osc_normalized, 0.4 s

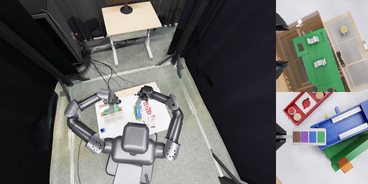R 473 -37 106, 2 -1 -100, 34 94 0, 4. L 388 239 157, 5 -1 -100, 3 100 0, 58. Camera 66 -6 1294, 38 2 -92, 8 -100 2

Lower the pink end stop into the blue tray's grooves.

[-0.021, 0.027, 0.002, -0.003, 0.000, 0.105, 1.00, 0.057, 0.130, -0.008, 0.002, -0.011, -0.018, -0.10]
